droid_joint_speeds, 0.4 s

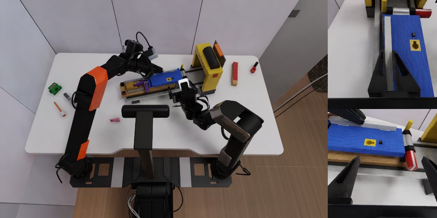R joints 42 98 -27 -53 -29 1, 349 -131 120, 93 20 -31, 25 -96 12, 97. L joints -31 132 -112 18 -38 27, 436 -43 121, 19 -83 -52, -97 -25 4, 11. Camera -178 -37 896, 46 -2 -89, -1 -100 2

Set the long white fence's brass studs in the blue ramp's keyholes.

[0.00, 0.00, 0.00, 0.00, 0.00, 0.00, 0.00, -0.01, 0.03, -0.06, 0.02, 0.01, 0.00, 0.91]
